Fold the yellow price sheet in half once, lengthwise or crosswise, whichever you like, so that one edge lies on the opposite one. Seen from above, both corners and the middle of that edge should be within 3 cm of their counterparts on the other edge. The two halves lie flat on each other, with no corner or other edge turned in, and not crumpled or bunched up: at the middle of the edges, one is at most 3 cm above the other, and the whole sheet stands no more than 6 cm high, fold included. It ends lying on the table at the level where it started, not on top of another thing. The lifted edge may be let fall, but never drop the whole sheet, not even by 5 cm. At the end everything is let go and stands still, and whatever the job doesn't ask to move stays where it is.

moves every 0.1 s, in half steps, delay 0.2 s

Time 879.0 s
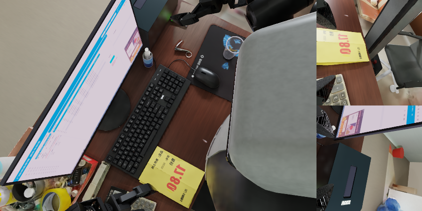C579 R508660364420557519523500597093e606653297 L495697208571570505457550425093e470613155

hold
hold
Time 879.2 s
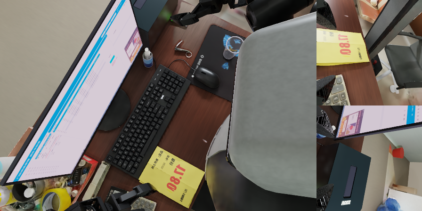C579 R508660364420557519523500597093e606653297 L495696209572570506457550425093e469612155

hold
hold
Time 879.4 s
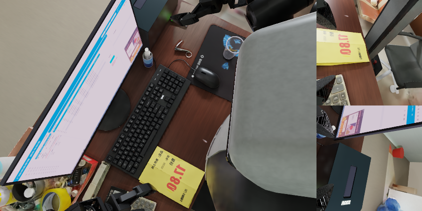C579 R508660364420557519523500597093e606653297 L496696209572570506457550425093e469612155

hold
hold
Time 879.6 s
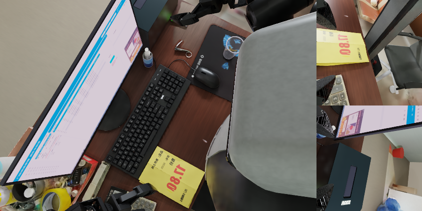C579 R508660364420557519523500597093e606653297 L496696209572569506457550425093e469612155

hold
hold
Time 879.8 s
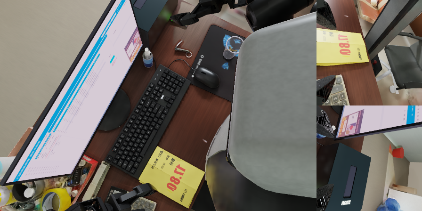C579 R508660364420557519523500597093e606653297 L496696209572569506457550425093e469612155

hold
hold
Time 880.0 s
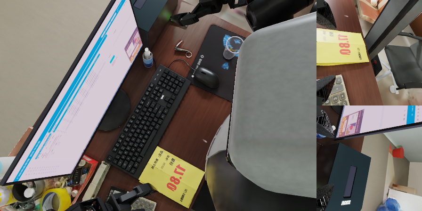C579 R508660364420557519523500597093e606653297 L496696209572569506457550425093e469612155

hold
hold
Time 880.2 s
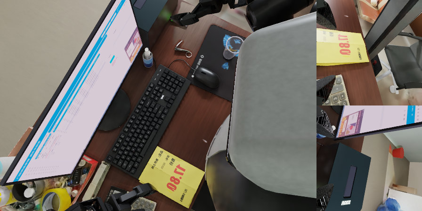C579 R508660364420557519523500597093e606653297 L496696209572569506457550425093e469612155

hold
hold
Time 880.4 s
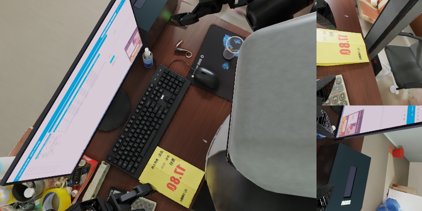C579 R508660364420557519523500597093e606653297 L496696209572569506457550425093e469612155

hold
hold
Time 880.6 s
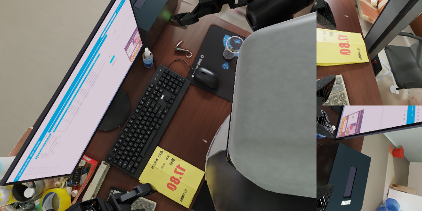C579 R508660364420557519523500597093e606653297 L496696209572569506457550425093e469611155

hold
hold
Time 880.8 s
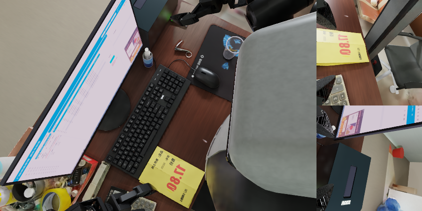C579 R508660364420557519523500597093e606653297 L496696209572569506457550425093e469611155

done
